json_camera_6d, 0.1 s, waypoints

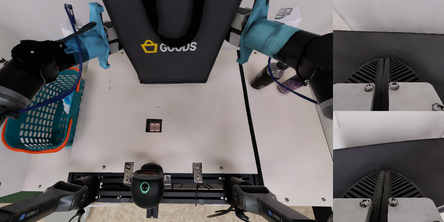R 158 -248 369, -44 -67 60, 21 57 79, 0. L -122 -237 406, 55 -60 58, 26 -54 -80, 0. Camera 583, -1 -28 -96
{"right": {"position": [0.158, -0.248, 0.369], "rotation": [0.875, -0.472, 0.107, 0.211, 0.570, 0.794], "gripper": 0.000}, "left": {"position": [-0.122, -0.237, 0.406], "rotation": [-0.793, -0.592, 0.145, 0.259, -0.542, -0.800], "gripper": 0.000}}

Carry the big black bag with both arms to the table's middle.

{"right": {"position": [0.085, -0.213, 0.365], "rotation": [0.818, -0.553, 0.157, 0.241, 0.578, 0.780], "gripper": 0.000}, "left": {"position": [-0.121, -0.199, 0.388], "rotation": [-0.706, -0.677, 0.207, 0.273, -0.530, -0.803], "gripper": 0.000}}
